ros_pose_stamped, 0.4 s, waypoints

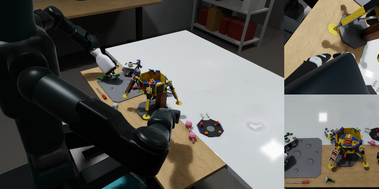R 401 -207 82, 4 59 -81, 85 40 34, 3, tips -32 70 211, -23 93 205, -28 67 143, -46 80 131, -69 90 130. L 450 313 27, 50 -8 -86, -28 -96 -8, 27, tips 7 70 218, 1 117 214, 16 74 153, 34 84 140, 58 94 142. Camera -34 -789 747, 42 69 -58, 85 -52 -1
right_pose: {position: {x: 0.4012, y: -0.2069, z: 0.0824}, orientation: {x: -0.469, y: -0.826, z: -0.282, w: 0.133}}
right_gripper: {position: 0.0033}
right_thumb: {thumb_x: -0.0320, thumb_y: 0.0699, thumb_z: 0.2113}
right_index: {index_x: -0.0229, index_y: 0.0928, index_z: 0.2045}
right_middle: {middle_x: -0.0280, middle_y: 0.0668, middle_z: 0.1433}
right_ring: {ring_x: -0.0458, ring_y: 0.0799, ring_z: 0.1308}
right_little: {little_x: -0.0692, little_y: 0.0896, little_z: 0.1300}
left_pose: {position: {x: 0.4496, y: 0.3131, z: 0.0269}, orientation: {x: -0.953, y: 0.148, z: -0.264, w: 0.001}}
left_gripper: {position: 0.0272}
left_thumb: {thumb_x: 0.0068, thumb_y: 0.0695, thumb_z: 0.2184}
left_index: {index_x: 0.0015, index_y: 0.1169, index_z: 0.2138}
left_middle: {middle_x: 0.0157, middle_y: 0.0735, middle_z: 0.1529}
left_ring: {ring_x: 0.0342, ring_y: 0.0842, ring_z: 0.1405}
left_little: {little_x: 0.0582, little_y: 0.0942, little_z: 0.1422}

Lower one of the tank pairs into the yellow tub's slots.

right_pose: {position: {x: 0.4011, y: -0.2070, z: 0.0823}, orientation: {x: -0.469, y: -0.826, z: -0.282, w: 0.133}}
right_gripper: {position: 0.0004}
right_thumb: {thumb_x: -0.0319, thumb_y: 0.0691, thumb_z: 0.2115}
right_index: {index_x: -0.0229, index_y: 0.0931, index_z: 0.2047}
right_middle: {middle_x: -0.0279, middle_y: 0.0668, middle_z: 0.1431}
left_pose: {position: {x: 0.4791, y: 0.2427, z: 0.1624}, orientation: {x: -0.946, y: 0.167, z: -0.277, w: -0.038}}
left_gripper: {position: 0.0000}
